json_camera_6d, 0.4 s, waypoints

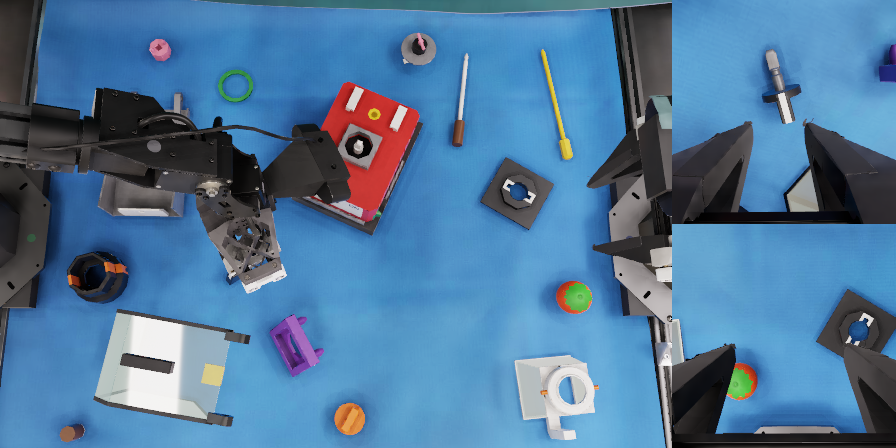R 263 -10 586, -51 19 84, 1 -97 23, 59. L -105 21 696, -1 33 94, 42 86 -29, 27. Camera 790, 1 -22 -97
{"right": {"position": [0.263, -0.010, 0.586], "rotation": [-0.863, -0.121, -0.491, 0.008, -0.974, 0.226], "gripper": 0.059}, "left": {"position": [-0.105, 0.021, 0.696], "rotation": [0.907, -0.394, 0.147, 0.420, 0.859, -0.294], "gripper": 0.027}}

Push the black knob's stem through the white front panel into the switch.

{"right": {"position": [0.263, -0.009, 0.586], "rotation": [-0.863, -0.123, -0.490, 0.009, -0.974, 0.227], "gripper": 0.060}, "left": {"position": [-0.118, 0.038, 0.710], "rotation": [0.832, -0.508, 0.224, 0.550, 0.806, -0.219], "gripper": 0.028}}
